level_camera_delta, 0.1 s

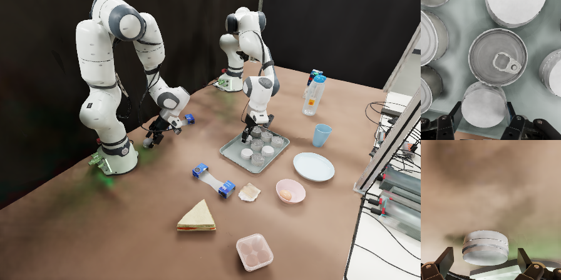R -337 782 929, -61 75 -26, 39 0 -92, 88. L 199 775 958, -14 99 7, -48 0 -88, 63. Camera 801, 0 64 77, 100 0 0

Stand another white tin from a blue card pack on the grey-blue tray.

R501499501500500500499 L501500502501500500460
